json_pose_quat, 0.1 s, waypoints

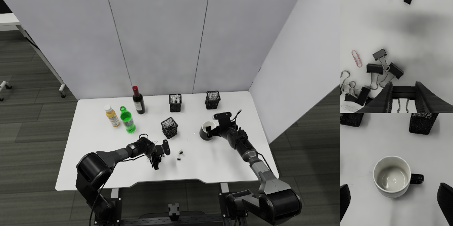R 334 -248 200, 64 12 -75, 18 -98 -1, 99. L 224 65 61, 3 -15 -99, -98 -20 0, 24. Camera -95 -14 1040, 53 0 -85, -3 -100 -2
{"right": {"position": [0.334, -0.248, 0.200], "rotation": [0.035, -0.933, -0.083, -0.349], "gripper": 0.099}, "left": {"position": [0.224, 0.065, 0.061], "rotation": [0.050, 0.774, -0.629, 0.060], "gripper": 0.024}}

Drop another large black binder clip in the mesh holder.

{"right": {"position": [0.334, -0.247, 0.201], "rotation": [0.035, -0.934, -0.076, -0.348]}, "left": {"position": [0.226, 0.065, 0.078], "rotation": [0.042, 0.776, -0.626, 0.059], "gripper": 0.016}}
